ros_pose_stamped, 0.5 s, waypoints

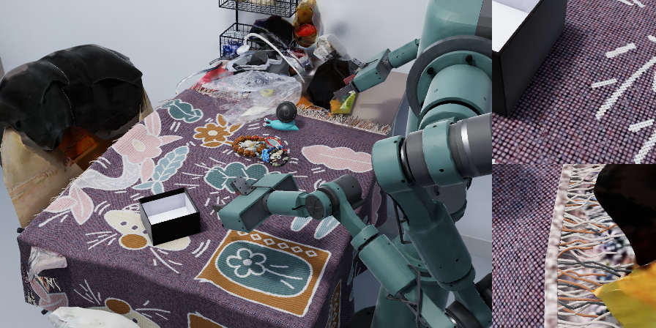R 316 -422 124, 77 -1 -63, -2 -100 -2, 86. L 409 175 114, 80 -38 -47, -36 -92 13, 57. Camera -2 1049 876, 32 -76 -57, -92 -39 0
right_pose: {position: {x: 0.3162, y: -0.4223, z: 0.1235}, orientation: {x: -0.904, y: 0.015, z: -0.428, w: 0.001}}
right_gripper: {position: 0.0860}
left_pose: {position: {x: 0.4090, y: 0.1745, z: 0.1143}, orientation: {x: 0.848, y: -0.126, z: 0.492, w: 0.148}}
left_gripper: {position: 0.0570}

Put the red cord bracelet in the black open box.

right_pose: {position: {x: 0.3150, y: -0.4241, z: 0.1224}, orientation: {x: -0.904, y: 0.015, z: -0.428, w: 0.001}}
left_pose: {position: {x: 0.4169, y: 0.0395, z: 0.1082}, orientation: {x: 0.836, y: -0.272, z: 0.445, w: 0.168}}
left_gripper: {position: 0.0404}
